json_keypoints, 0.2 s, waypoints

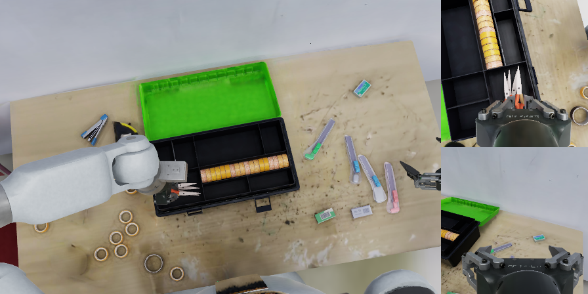R 301 -468 255, 76 30 -57, 36 -93 -2, 102. L 334 92 118, -6 -21 -98, -97 23 1, 17. Camera 95 28 1340, 26 -5 -96, -19 -98 0
{"right": {"points": [209.6, -504.3, 323.7, 279.2, -411.0, 256.3, 323.0, -524.6, 254.2]}, "left": {"points": [341.1, 116.5, 235.6, 316.5, 96.0, 118.6, 352.1, 87.7, 118.2]}}

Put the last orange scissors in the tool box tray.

{"left": {"points": [345.2, 117.4, 230.8, 329.8, 95.4, 113.4, 349.3, 90.8, 113.4]}}
